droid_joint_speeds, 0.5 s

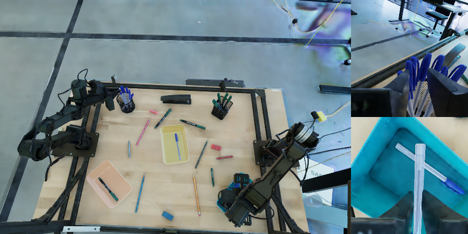R joints 52 98 70 -63 0 53, -229 -277 95, 2 -3 -100, 100 -4 2, 7. L joints 82 56 10 22 42 3, 249 305 143, 59 -76 -29, -73 -65 22, 18. Camera -298 -6 1039, 42 1 -91, 5 -100 1

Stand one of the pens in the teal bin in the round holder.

[0.00, 0.00, 0.00, 0.00, 0.00, 1.20, 1.00, -0.05, -0.12, 0.30, -0.68, -0.11, 0.13, 0.79]
